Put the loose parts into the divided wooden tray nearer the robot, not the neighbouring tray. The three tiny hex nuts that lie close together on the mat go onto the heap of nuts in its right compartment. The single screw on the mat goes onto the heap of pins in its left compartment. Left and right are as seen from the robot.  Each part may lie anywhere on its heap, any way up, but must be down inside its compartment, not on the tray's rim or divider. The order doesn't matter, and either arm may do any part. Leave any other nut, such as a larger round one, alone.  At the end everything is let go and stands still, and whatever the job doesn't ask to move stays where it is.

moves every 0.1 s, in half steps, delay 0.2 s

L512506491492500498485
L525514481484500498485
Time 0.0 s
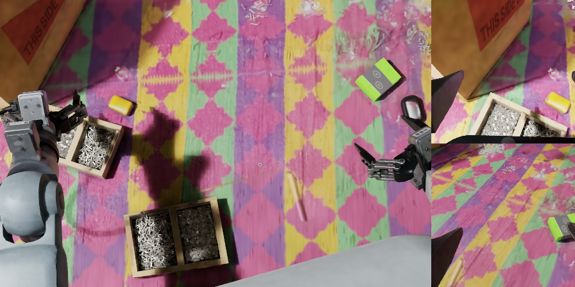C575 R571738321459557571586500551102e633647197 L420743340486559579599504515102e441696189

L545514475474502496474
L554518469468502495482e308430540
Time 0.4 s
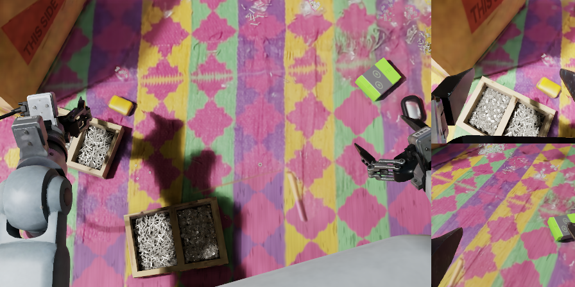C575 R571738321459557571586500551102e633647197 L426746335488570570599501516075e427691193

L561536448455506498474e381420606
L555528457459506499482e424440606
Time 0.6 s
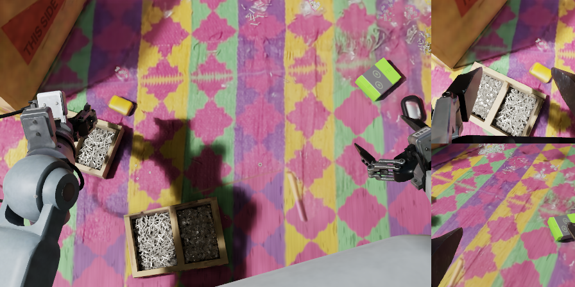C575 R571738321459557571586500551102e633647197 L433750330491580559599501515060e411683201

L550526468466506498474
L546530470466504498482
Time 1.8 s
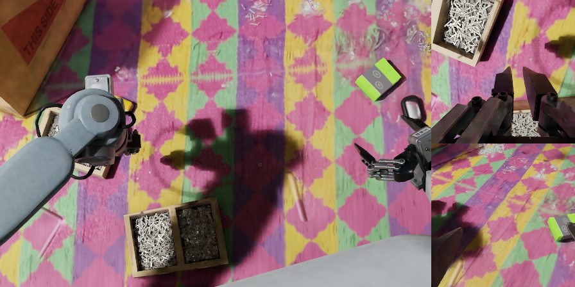C575 R571738321459557571586500551102e633647197 L454766314499600507600500510013e400667240

L500510498494500501500
L503512495494500501500
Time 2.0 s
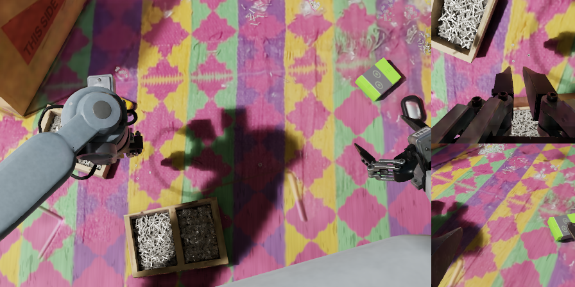C575 R571738321459557571586500551102e633647197 L455767314499600504600500510013e400665243

L505514495494500501500e501478531
L505510497494500499500e498470534
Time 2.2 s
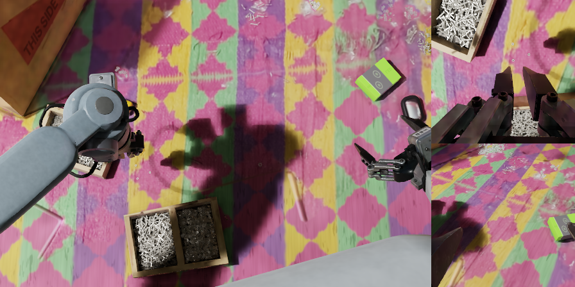C575 R571738321459557571586500551102e633647197 L455768313499600502600500510013e401664246

L494504501
L494502501
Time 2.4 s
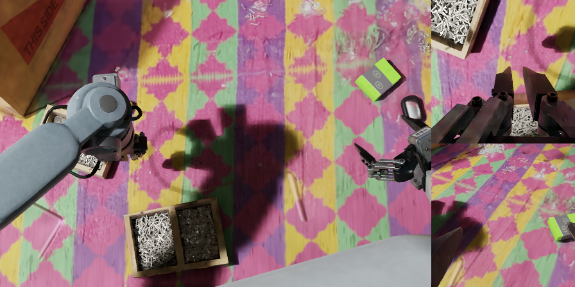C575 R571738321459557571586500551102e633647197 L457769313500600500600500510013e401662248

hold
hold
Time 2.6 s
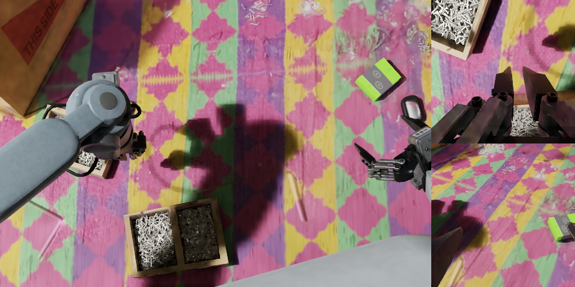C575 R571738321459557571586500551102e633647197 L456769313500600500600500510013e400661249

hold
L499516504
L498532508
L497556505e517498526
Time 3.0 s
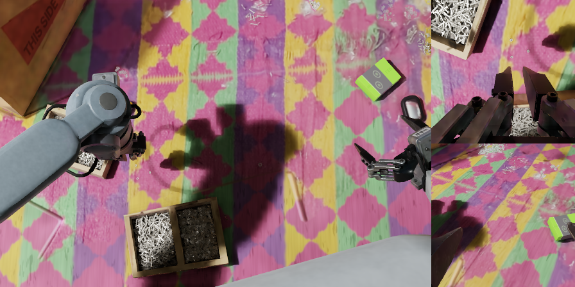C575 R571738321459557571586500551102e633647197 L456770313500600500600500510013e401661250

L495566503e520496531
L487544503
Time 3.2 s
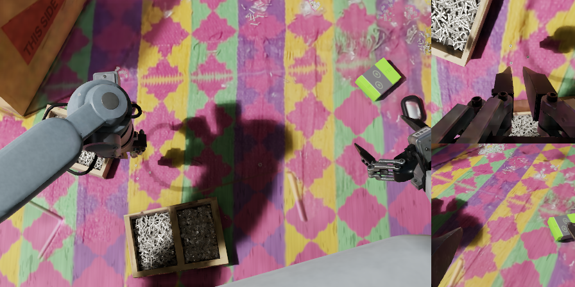C575 R571738321459557571586500551102e633647197 L457777314501600500599499510013e403661252

L489536504499502504500
L497536503e513492524
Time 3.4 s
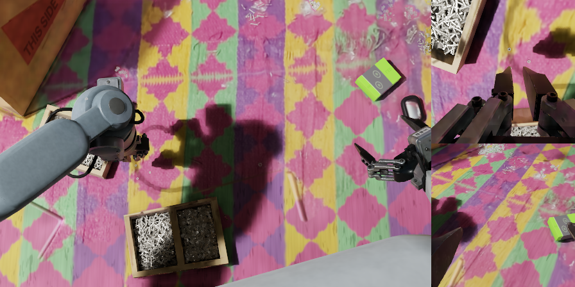C575 R571738321459557571586500551102e633647197 L456780314500600499600500510013e404661254

L501538496e512488527
L490530500
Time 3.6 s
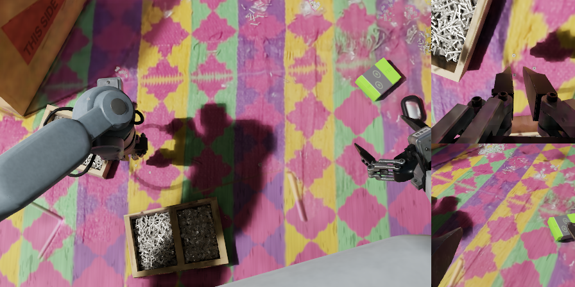C575 R571738321459557571586500551102e633647197 L456783315501600500600499509013e405661256

L491518502
L498516502
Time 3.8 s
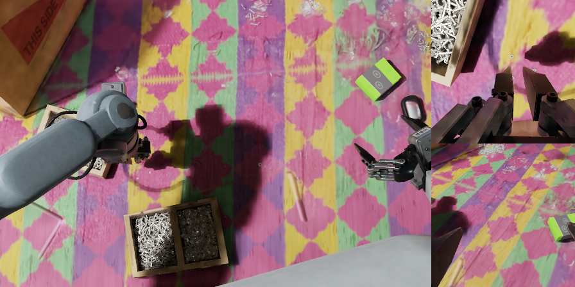C575 R571738321459557571586500551102e633647197 L456786315500600499600500509013e407661258

L500518498e507484522
L501518496e506480526
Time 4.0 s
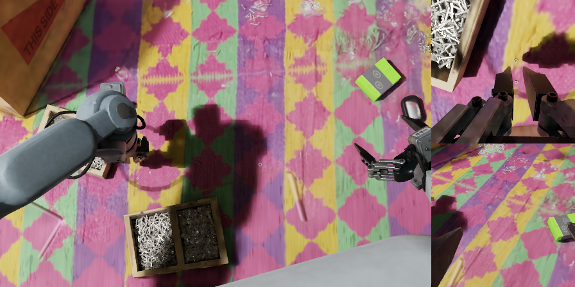C575 R571738321459557571586500551102e633647197 L455787316499600500600501509013e407660259

L492514500
L496514501
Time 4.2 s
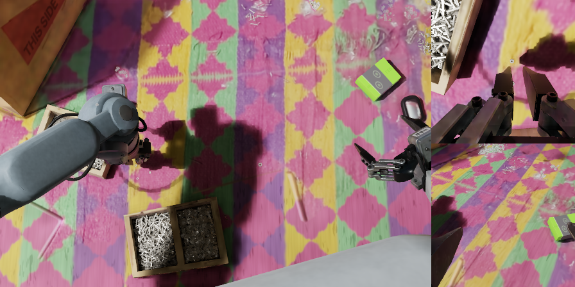C575 R571738321459557571586500551102e633647197 L456790315500600499600500509013e408659261

L500514500
L501510496e504490511
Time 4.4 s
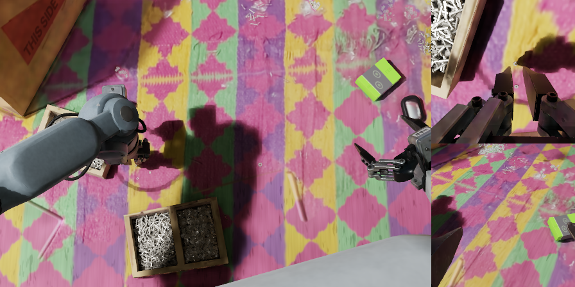C575 R571738321459557571586500551102e633647197 L455791316500600500600500509013e409659262

L501506496e502488511
hold
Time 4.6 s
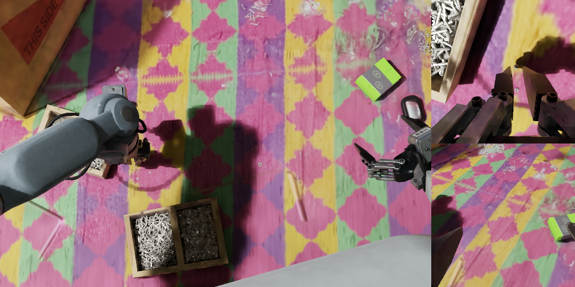C575 R571738321459557571586500551102e633647197 L456792315500600499600500509013e410659263

hold
hold
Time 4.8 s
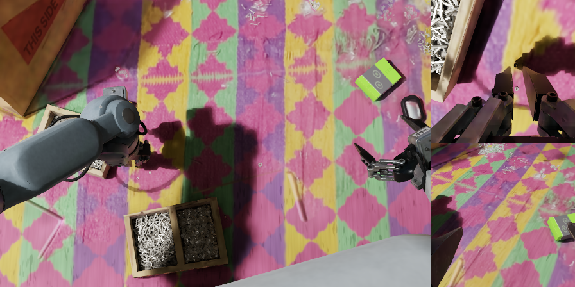C575 R571738321459557571586500551102e633647197 L455792315499600499600501509013e410658263

hold
L500506500
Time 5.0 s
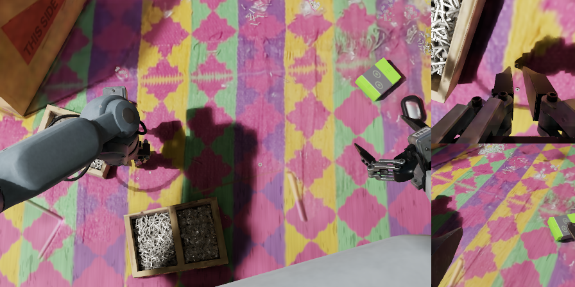C575 R571738321459557571586500551102e633647197 L455792315499600499600501509013e410658264

L500512500
L500514498
L501514494e507492514
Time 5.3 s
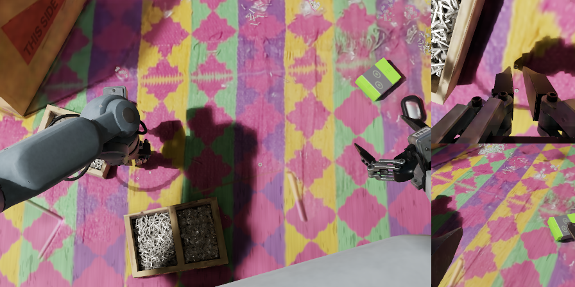C575 R571738321459557571586500551102e633647197 L455793316500600500600501509013e411659264

L501510496e507486516
L494504501
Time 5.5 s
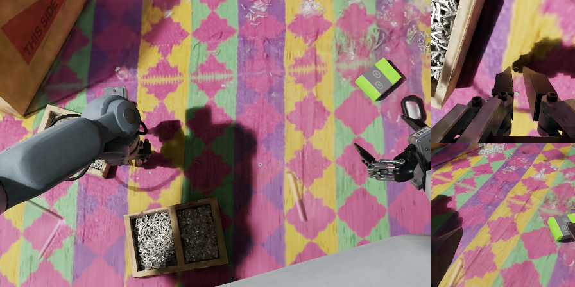C575 R571738321459557571586500551102e633647197 L456794315500600499600500509013e411658265

L496502501
hold
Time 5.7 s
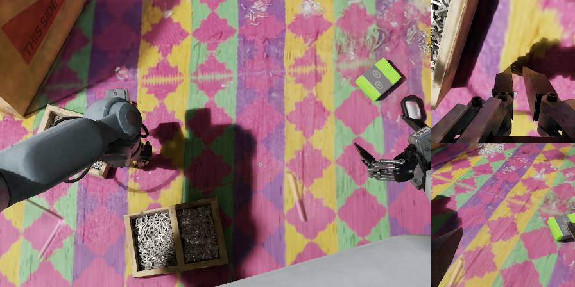C575 R571738321459557571586500551102e633647197 L455795315499600499600501509013e412657266

L500502500500500500487e502490511
L500502500500500500487e502490511
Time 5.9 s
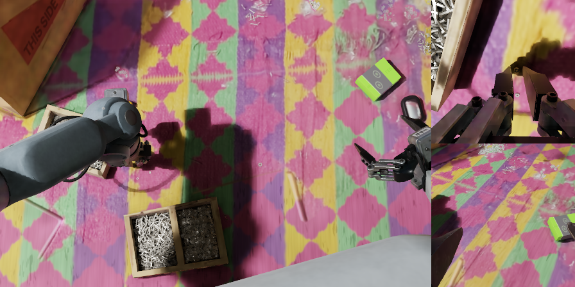C575 R571738321459557571586500551102e633647197 L455795315500600499600500509010e412657266

L498500500500502500494
hold
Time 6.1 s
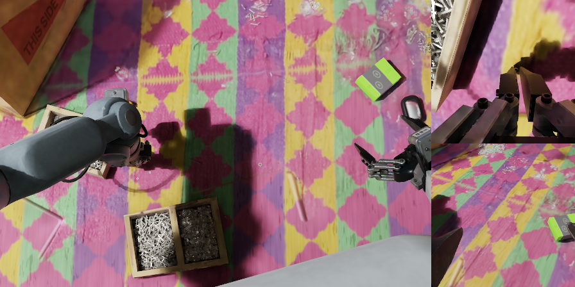C575 R571738321459557571586500551102e633647197 L456795315499600499600501509003e412656267

hold
hold
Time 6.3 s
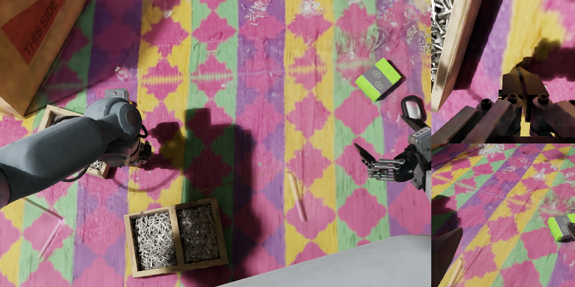C575 R571738321459557571586500551102e633647197 L455795315499600499600501508003e412656267

L502486498
L503470497
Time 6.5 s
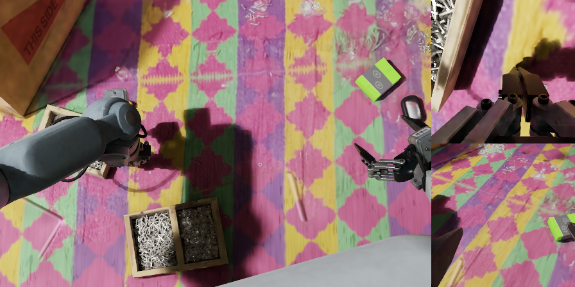C575 R571738321459557571586500551102e633647197 L455795315500600499600500509003e412656267

L508454492
L515446489
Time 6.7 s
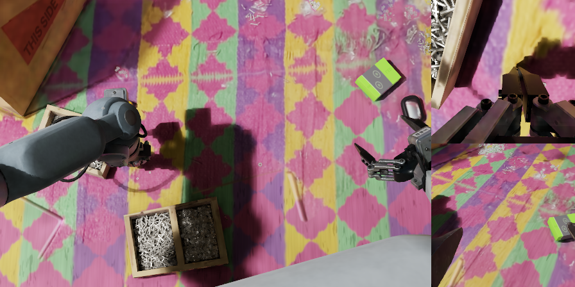C575 R571738321459557571586500551102e633647197 L455791314499600499600501509003e410654267

L516464493
L511486498e496484507
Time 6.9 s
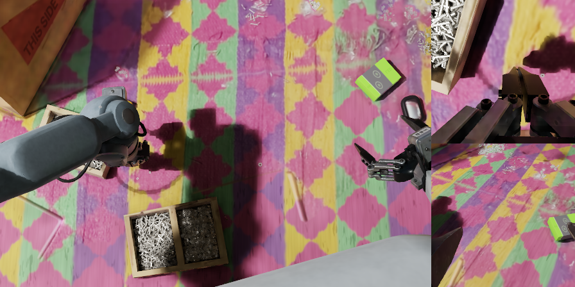C575 R571738321459557571586500551102e633647197 L456786314499600499600501509003e408652266

Le501490506
hold
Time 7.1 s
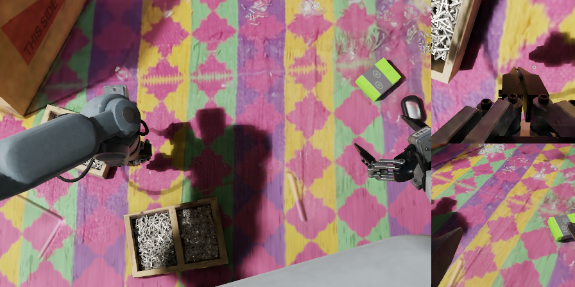C575 R571738321459557571586500551102e633647197 L457786313500600500600500509003e407651267

hold
hold
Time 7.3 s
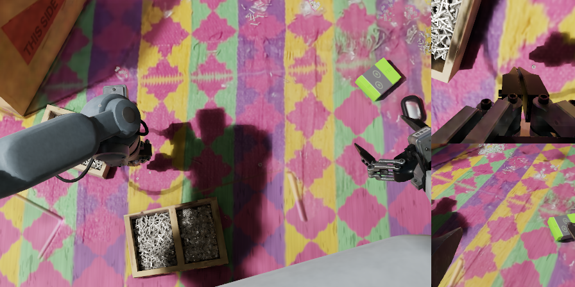C575 R571738321459557571586500551102e633647197 L457785313500600500600500509003e407650267

L509492490
L517482479
L531478464
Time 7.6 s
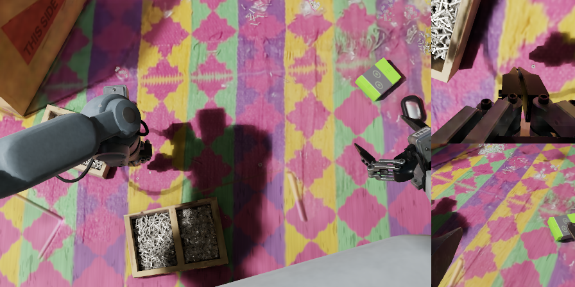C575 R571738321459557571586500551102e633647197 L457785313499600500600501509003e407650267

L541478456
L549484448
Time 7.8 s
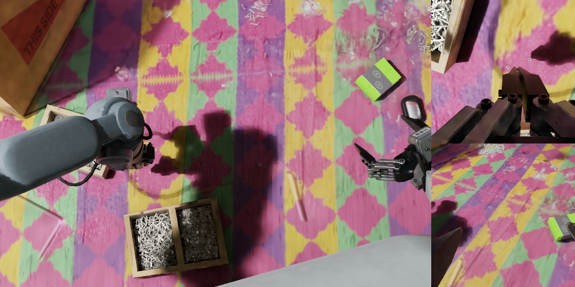C575 R571738321459557571586500551102e633647197 L461782309499600500600501509003e406649266

L548490443
L549496439
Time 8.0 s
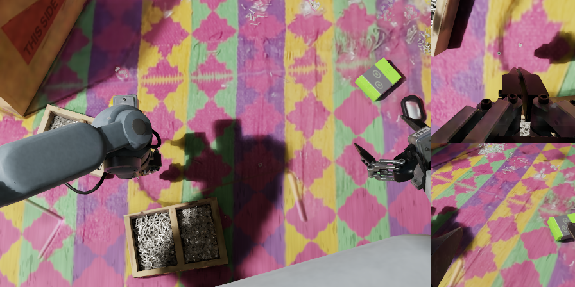C575 R571738321459557571586500551102e633647197 L464781306499600500600501509003e406649266

L547500439
L549502439
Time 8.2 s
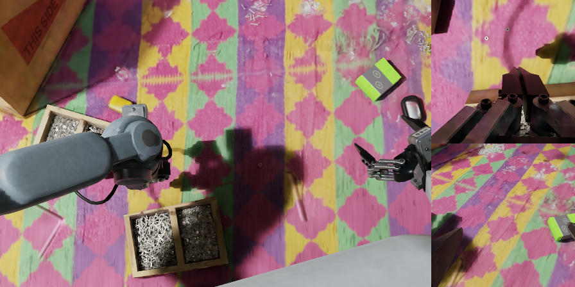C575 R571738321459557571586500551102e633647197 L468780301499600500600501509003e406650265

L549502437
L549502439e507532485
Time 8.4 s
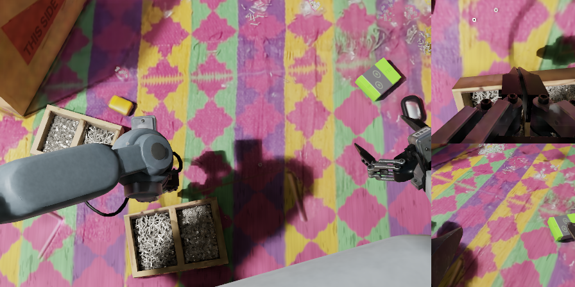C575 R571738321459557571586500551102e633647197 L474780294499600500600501509003e407652265

L547502439e510534484
L551502440
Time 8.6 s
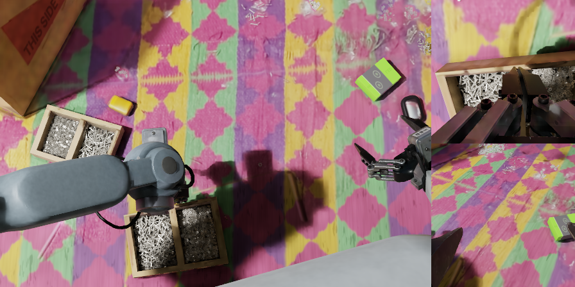C575 R571738321459557571586500551102e633647197 L477780290499600500600501508003e407654264

L552502442
L543520448
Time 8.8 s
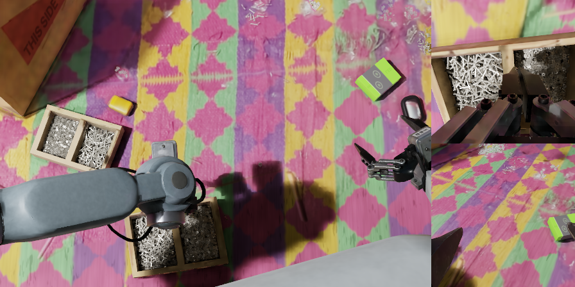C575 R571738321459557571586500551102e633647197 L483780283499600500600501509003e409658263

L535540455
L517546471
